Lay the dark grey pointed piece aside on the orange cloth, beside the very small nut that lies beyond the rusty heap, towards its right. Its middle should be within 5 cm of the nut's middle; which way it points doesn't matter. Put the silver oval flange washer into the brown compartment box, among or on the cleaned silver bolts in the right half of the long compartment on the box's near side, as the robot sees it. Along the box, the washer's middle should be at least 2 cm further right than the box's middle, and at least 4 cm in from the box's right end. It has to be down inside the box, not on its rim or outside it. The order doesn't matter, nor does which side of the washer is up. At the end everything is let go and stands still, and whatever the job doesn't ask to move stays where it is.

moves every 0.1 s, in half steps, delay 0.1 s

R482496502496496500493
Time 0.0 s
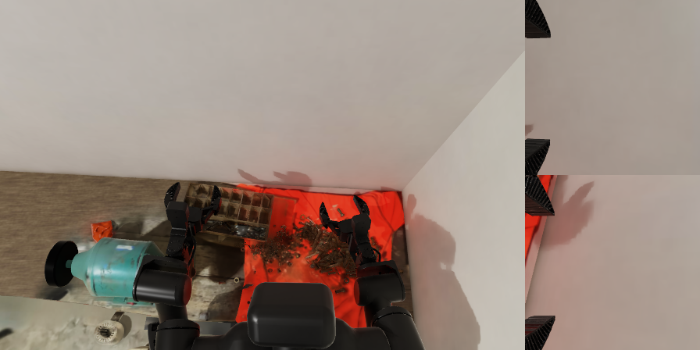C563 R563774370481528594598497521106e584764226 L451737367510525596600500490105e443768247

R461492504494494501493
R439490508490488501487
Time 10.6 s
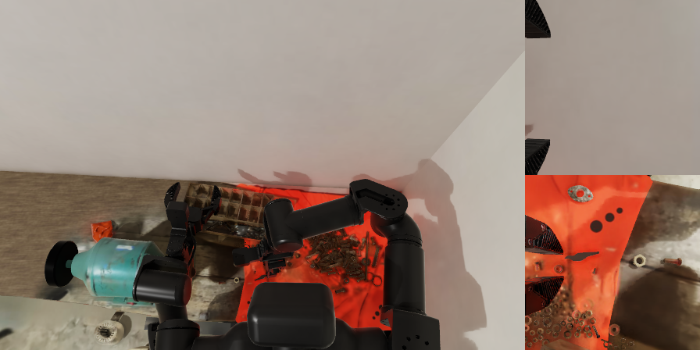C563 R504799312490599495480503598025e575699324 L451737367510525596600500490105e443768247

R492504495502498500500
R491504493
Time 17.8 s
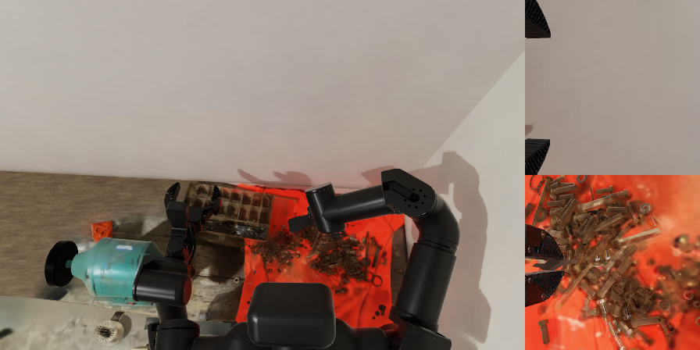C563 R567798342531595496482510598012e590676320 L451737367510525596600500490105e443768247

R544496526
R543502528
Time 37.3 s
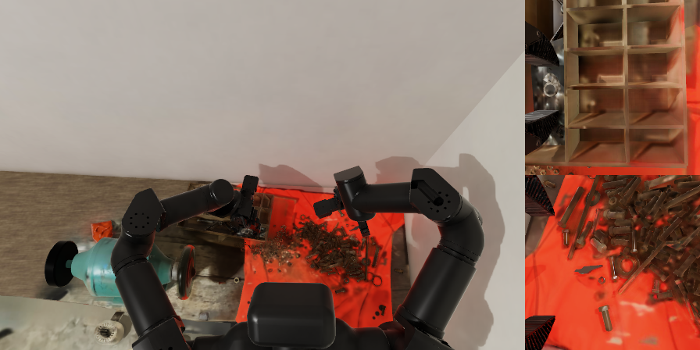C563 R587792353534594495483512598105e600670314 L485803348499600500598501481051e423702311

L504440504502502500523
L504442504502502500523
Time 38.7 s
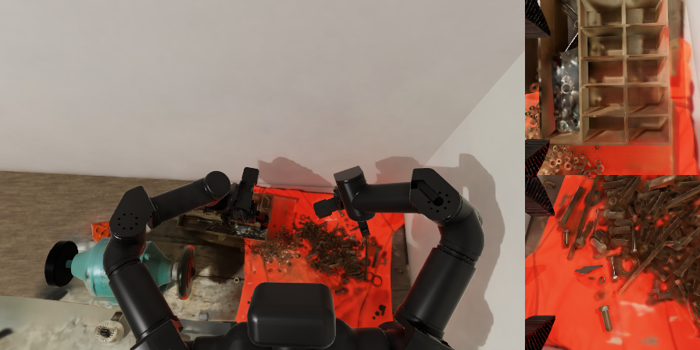C563 R587792353534594495483512598105e600670314 L485791349500600501598500481106e421698310

hold
hold
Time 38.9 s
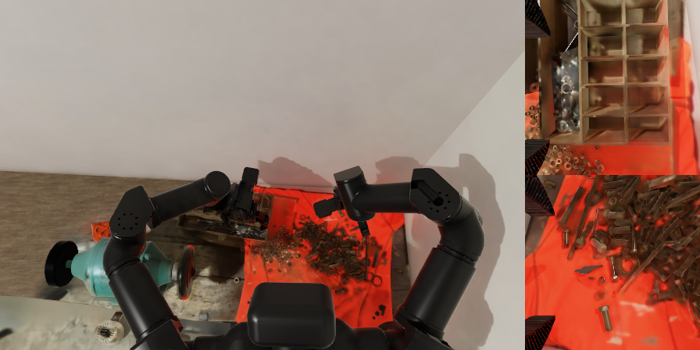C563 R587792353534594495483512598105e600670314 L485791349500600501598500481106e421698310

hold
hold
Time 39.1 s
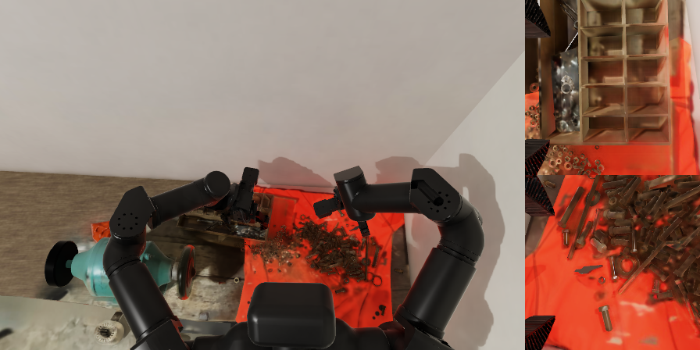C563 R587792353534594495483512598105e600670314 L485791349500600501598500481106e421698310

hold
hold
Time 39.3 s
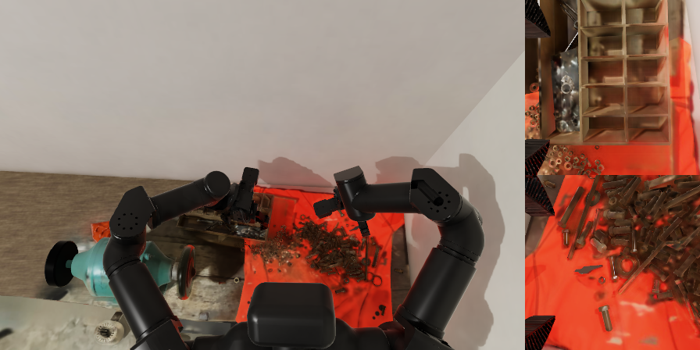C563 R587792353534594495483512598105e600670314 L485791349500600501598500481106e421698310

done
